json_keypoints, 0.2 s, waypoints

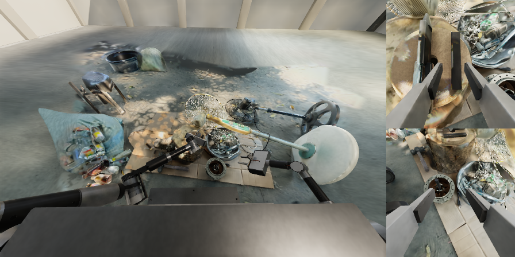R 443 -338 347, 41 57 -71, 81 -58 0, 45. L 647 -51 298, 51 -24 -83, -47 -88 -3, 31. Base. Camera 148 0 1085, 62 0 -79, -1 -100 -1
{"right": {"points": [393.4, -406.9, 432.1, 416.6, -319.2, 347.0, 469.4, -357.3, 347.0]}, "left": {"points": [586.2, -22.4, 396.6, 635.3, -74.0, 296.7, 659.5, -29.0, 298.4]}, "base": [0.0, 0.0, 0.000]}

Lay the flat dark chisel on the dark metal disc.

{"right": {"points": [393.3, -407.0, 431.9, 416.9, -319.3, 347.1, 469.2, -357.1, 347.1]}, "left": {"points": [579.5, -4.6, 413.5, 627.1, -57.4, 313.5, 652.7, -12.7, 315.3]}}
